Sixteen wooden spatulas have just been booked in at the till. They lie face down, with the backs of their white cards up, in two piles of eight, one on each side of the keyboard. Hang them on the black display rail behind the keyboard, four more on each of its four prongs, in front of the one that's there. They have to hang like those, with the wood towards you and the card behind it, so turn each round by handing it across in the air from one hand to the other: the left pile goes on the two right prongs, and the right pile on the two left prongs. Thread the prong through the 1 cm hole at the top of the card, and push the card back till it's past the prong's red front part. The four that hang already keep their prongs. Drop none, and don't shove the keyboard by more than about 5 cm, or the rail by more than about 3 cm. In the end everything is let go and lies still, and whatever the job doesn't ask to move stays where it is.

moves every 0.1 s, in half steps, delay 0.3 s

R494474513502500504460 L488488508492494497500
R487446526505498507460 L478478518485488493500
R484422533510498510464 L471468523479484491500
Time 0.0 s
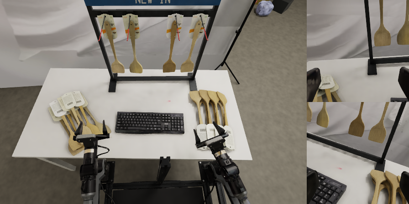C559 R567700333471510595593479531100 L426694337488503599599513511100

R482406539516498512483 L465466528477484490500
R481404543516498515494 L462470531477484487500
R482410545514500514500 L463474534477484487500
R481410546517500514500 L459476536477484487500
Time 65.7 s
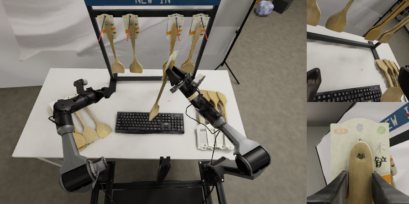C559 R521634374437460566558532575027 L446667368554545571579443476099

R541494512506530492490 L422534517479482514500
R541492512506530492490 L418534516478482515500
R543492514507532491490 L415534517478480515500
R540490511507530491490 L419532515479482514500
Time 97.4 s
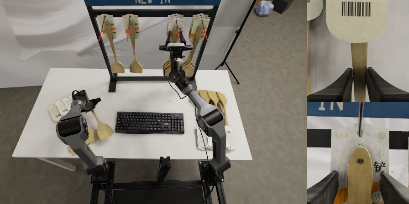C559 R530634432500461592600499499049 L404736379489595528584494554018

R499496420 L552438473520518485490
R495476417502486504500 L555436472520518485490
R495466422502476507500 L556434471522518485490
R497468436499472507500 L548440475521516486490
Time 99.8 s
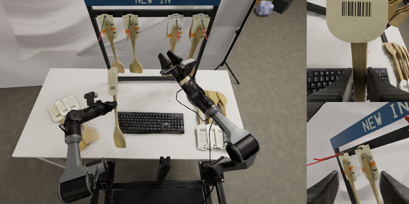C559 R513629389443470576568533565049 L455684359556553564579443478018

R477480449501468511500 L554422477524522486490
R484480449500466513500 L556418475525524484490
R493480451497464513500 L557414474525526482490
R498482458497468513500 L550422476524522483490
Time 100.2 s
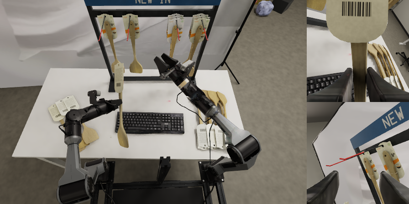C559 R508627382433466566553539575049 L463674356566543561572440464018

R505480455496466512500 L551418474525524482490
R510480455494466513500 L554414471526524480490
R511480460496470512500 L547422473524522483490
R510478455496466512500 L547418473525522482490
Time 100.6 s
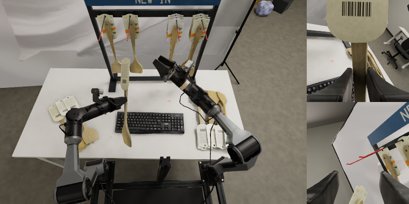C559 R506625377425462554537544582049 L471665354576532557562439451018

R513476452494464513500 L549414470526524480490
R512476456496468512500 L543424475522522482490
R509474451497468510500 L541424477522522482490
R507470449498468509500 L539426477519520482490
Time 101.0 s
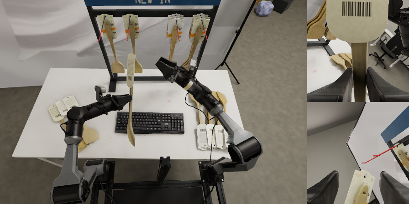C559 R508623372420459543520550584049 L478655350584520551551441438018

R507468449501468508500 L536428477519520482490
R506472461502478507500 L524444483516514487490
R499478466503480505500 L520450485514512488490
R494480469503482505500 L518454487512512489490
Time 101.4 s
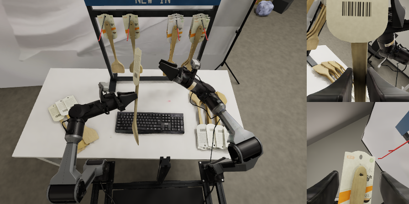C559 R509620367416456531503554584049 L485645346590508542540444427018

R492482471503484505500 L520454485512512489490
R490488477502486504500 L517456485512512489490
R488492483500488503500 L513460487512510489490
R490492484502488501500 L510462487510508490490
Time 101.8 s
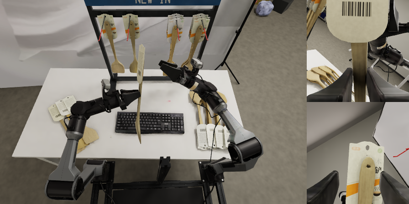C559 R509617362415453523494554584049 L488642346593504538534446423018

R490492484502488501500 L510464487510508490490
R488494483503486502500 L511462486509510492490
R490496484500488503500 L510464487509508492490
R492498488500492503500 L506470489508506493490
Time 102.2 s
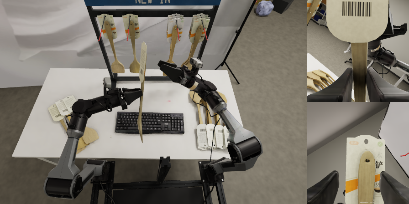C559 R508615360414452519488553584049 L490638345594500534529447420018

R495498491502494501500 L503476490506506492490
R497498495 L502478491505504494490
R497498495 L501480493505504494490
R498498496 L501480493504504495490
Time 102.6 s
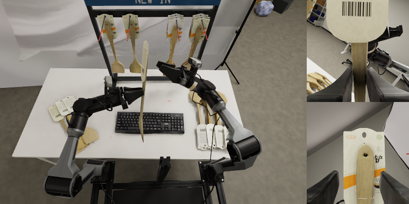C559 R507615358414451515484553584049 L492636344595498531526449418018

R498498496 L501484493504504495490
R498498496 L499490494
L498494499
hold
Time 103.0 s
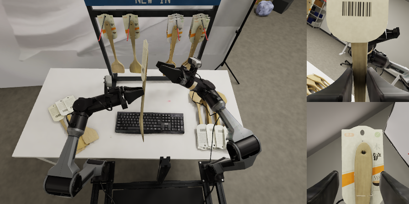C559 R507614358414451513483552584049 L492634344595496530524449417018

hold
hold
hold
R481484505503496500500
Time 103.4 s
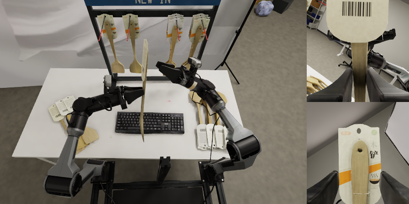C559 R507614358414451513482552584049 L493633343596494528522450416018

R463468511506494499500
R457472509503494500500
R464484510
R474496510
R480498509
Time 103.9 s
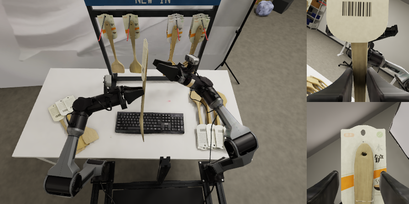C559 R503611357414450507478549584049 L492633343596494529522450416018

R481498508
R488498508
R488500508
R487500507
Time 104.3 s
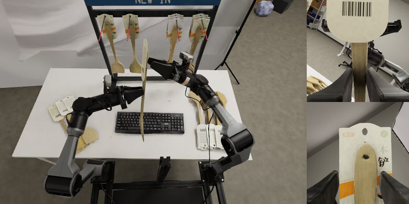C559 R498609357414450506477549584049 L492633343596494529522450416018

R488500508
R494500508
R498500509
R501500508
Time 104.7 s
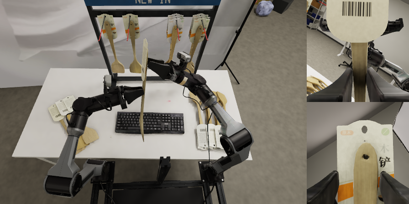C559 R496609357414450506477550584049 L492633343596494529522450416018

R501500508
R501500508501504498460
R499500507501504498460
R501500506500502500465
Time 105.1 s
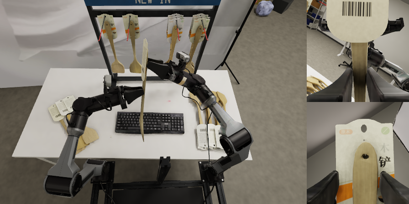C559 R495609357413450506477550584049 L492633343596494529522450416018

R502500501502502501473
R502500501503502500474
R500500500503502500474
hold
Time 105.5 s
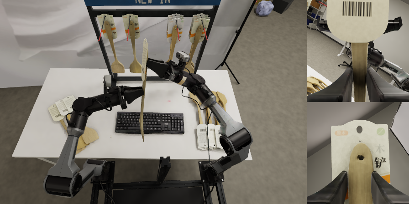C559 R495609358413451507478550584027 L492633343596494528522450416018

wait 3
L500502500500498500540
L500502500500498500540
L501502498500500500540
R500500500494496501490 L500502500500500500540
R500500500493496499490 L500502500500500500539
R501500498494496501490 L500502500500500500524
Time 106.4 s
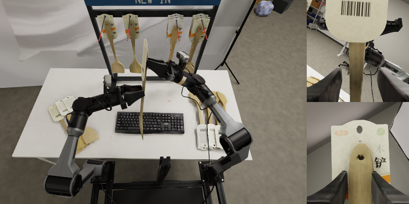C559 R495609358413451508480547586027 L492633343596494528522450416045

L501502498500500500508
hold
hold
hold
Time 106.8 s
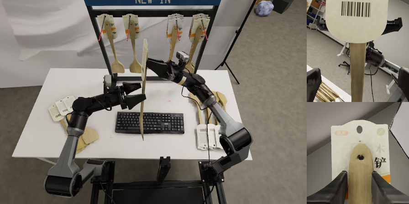C559 R495609358413451508480549585027 L492633343596494528522450416099

L498498499
L496498499500498500500
R514512511501512498490 L474514513495486503500
R527524524504526495490 L454530529489474507500
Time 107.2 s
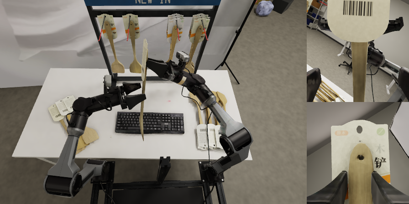C559 R495609358413451508479549585027 L492633343596494529522450416099

R528522522504526495490 L455530531489476507500
R533518523508530496490 L453542537488476511500
R533520519511534496490 L452550541486474514500
R532518515511532496490 L456550536486476514500
R533520516511534496490 L452554538485476516500
